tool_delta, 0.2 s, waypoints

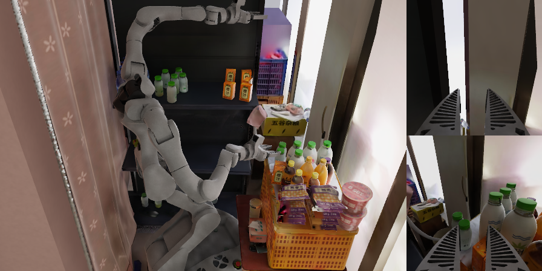R 385 1164 1560, 75 36 56, 60 0 -80, 58. L 326 575 2033, 84 16 52, 53 0 -85, 58. Camera 1661, 0 56 83, 100 0 0

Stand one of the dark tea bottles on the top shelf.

R493538442492502503501 L500500500500500500501
